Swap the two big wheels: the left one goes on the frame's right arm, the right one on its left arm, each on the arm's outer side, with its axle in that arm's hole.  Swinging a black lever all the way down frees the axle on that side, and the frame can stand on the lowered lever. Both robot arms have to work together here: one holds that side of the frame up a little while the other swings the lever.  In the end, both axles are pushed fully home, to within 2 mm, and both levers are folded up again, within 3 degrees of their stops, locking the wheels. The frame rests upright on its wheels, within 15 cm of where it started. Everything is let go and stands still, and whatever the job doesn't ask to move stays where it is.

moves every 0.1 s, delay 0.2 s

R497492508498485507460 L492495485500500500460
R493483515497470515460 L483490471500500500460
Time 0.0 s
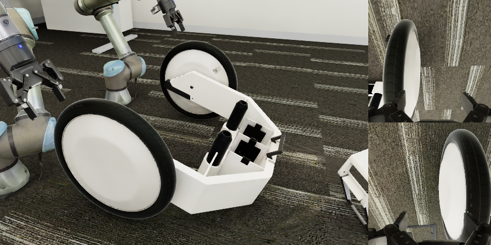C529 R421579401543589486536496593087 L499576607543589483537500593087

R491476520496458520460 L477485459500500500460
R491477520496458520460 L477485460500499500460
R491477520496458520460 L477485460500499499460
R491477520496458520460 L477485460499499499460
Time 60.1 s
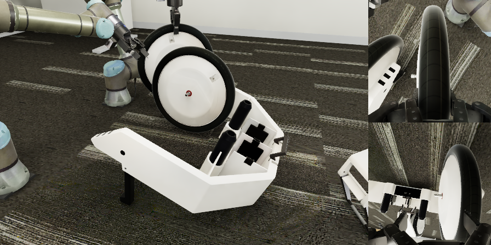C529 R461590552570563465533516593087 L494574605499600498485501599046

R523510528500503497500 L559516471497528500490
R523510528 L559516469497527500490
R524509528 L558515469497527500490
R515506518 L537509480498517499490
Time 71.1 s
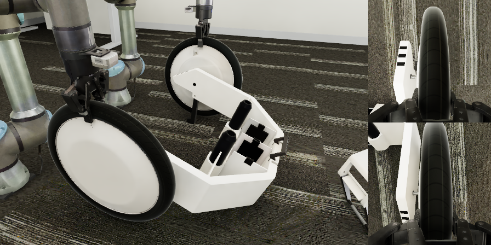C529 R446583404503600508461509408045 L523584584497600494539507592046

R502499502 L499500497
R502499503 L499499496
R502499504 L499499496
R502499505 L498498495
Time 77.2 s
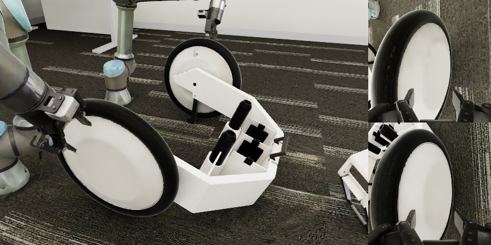C529 R441591387522582553467558425063 L532590600477582447532557575064

R504564510 L496565490
R505563510 L496564491
R505564510 L496565490
R505564510 L496565490
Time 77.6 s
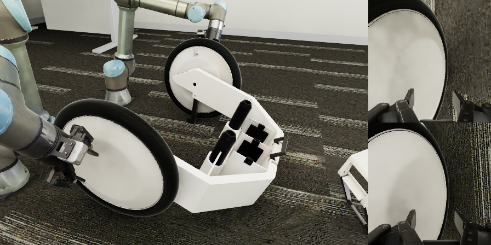C529 R442614389523581554468559426063 L531614597477581446532559574064

R505564509 L496565490
R503540506 L498541494
R501517502 L499518497
hold
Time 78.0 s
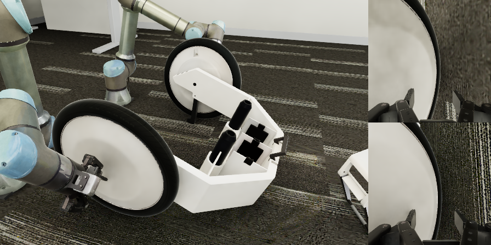C529 R443637393523581554468559426063 L529636593477581446532559574064

hold
R502498502 L500499497
R503497505 L499498495
R503495505 L499496495
R502495503 L499495497
R501495502 L499494498
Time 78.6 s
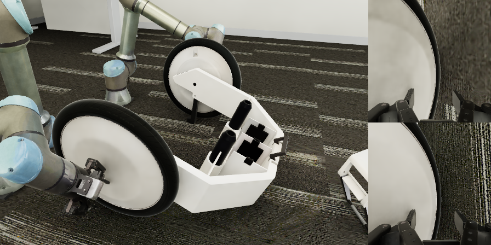C529 R444638394523581554468559426063 L529638592477581446532559574064

R502494502 L500493498
R501494502 L500493498
R501494501 L500494498
R501494501 L500494498
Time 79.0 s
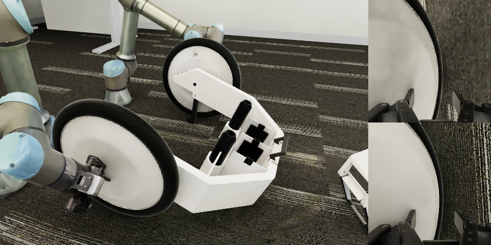C529 R444637395523581554468559426063 L528637591477581446532559574064

R502494502 L500493498
R502493502 L500493497
R502493503 L500492497
R502492504 L500492496
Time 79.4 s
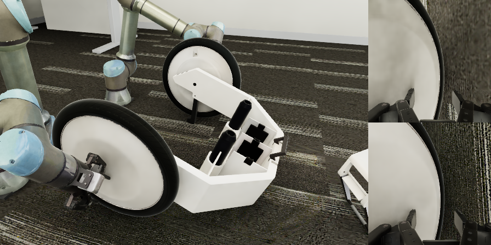C529 R444635395523581554468558426063 L528635591477581446532559575063

R502493504 L499491496
R503493504 L499492496
R503493504 L499493497
R502494502 L500493497
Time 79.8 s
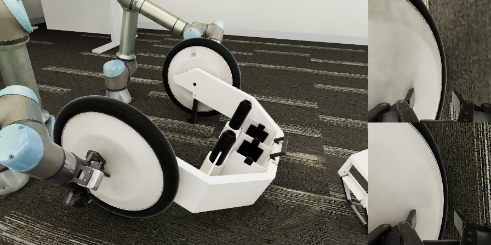C529 R445633396523581554468558426063 L528633590477581446532559575063

R502493503 L500493498
R502493503 L500492497
R502493503 L500493497
R501494502 L500493497
